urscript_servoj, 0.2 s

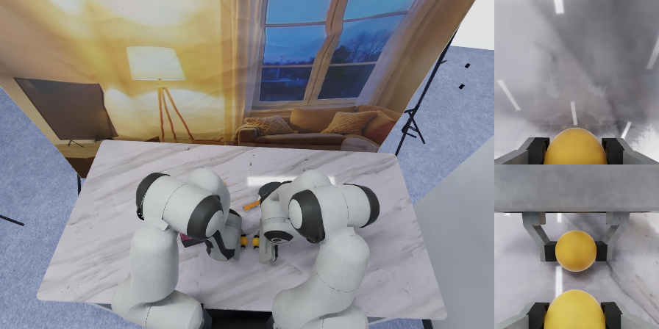R joints -9 24 27 -152 98 154 -127, 312 -59 22, 0 61 -79, 100 0 0, 39. L joints -16 24 -12 -149 -108 150 34, 313 0 21, 0 -62 -79, 100 0 0, 39. Camera -106 -9 1217, 57 1 -82, 5 -100 2
servoj([-0.1573, 0.4170, 0.4659, -2.6532, 1.7151, 2.6828, -2.2164]) # right
rq_move(128) # right
servoj([-0.2741, 0.4120, -0.2161, -2.5923, -1.8814, 2.6131, 0.5956]) # left
rq_move(129) # left

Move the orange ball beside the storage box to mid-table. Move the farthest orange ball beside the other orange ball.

servoj([-0.1569, 0.4180, 0.4647, -2.6524, 1.7234, 2.6783, -2.2222]) # right
rq_move(35) # right
servoj([-0.2754, 0.4120, -0.2149, -2.5922, -1.8814, 2.6131, 0.5972]) # left
rq_move(37) # left
